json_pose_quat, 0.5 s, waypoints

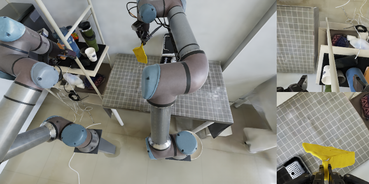R 629 -51 334, 0 0 -100, 63 77 0, 9. L 377 361 434, 49 -1 -87, 1 100 0, 88. Camera -107 -86 930, 49 6 -87, 7 -100 -4
{"right": {"position": [0.629, -0.051, 0.334], "rotation": [0.002, -0.336, -0.942, 0.001], "gripper": 0.009}, "left": {"position": [0.377, 0.361, 0.434], "rotation": [0.254, 0.006, 0.967, -0.001], "gripper": 0.088}}

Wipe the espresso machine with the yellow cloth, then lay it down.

{"right": {"position": [0.666, -0.084, 0.361], "rotation": [0.002, -0.405, -0.914, 0.001], "gripper": 0.000}}
